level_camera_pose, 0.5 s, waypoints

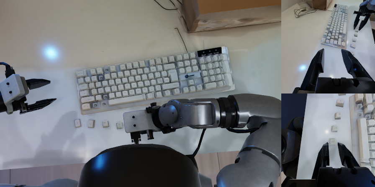R -11 677 39, -56 82 -10, -16 1 99, 24. L -234 607 120, 78 54 33, 39 -1 -92, 44. Camera 689, 0 98 19, 100 0 0
R497669260444582490484501599024 L441652280578554533539499408044

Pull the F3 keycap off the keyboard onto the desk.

R497666260444582490483501599026 L441652280578554533539499408045
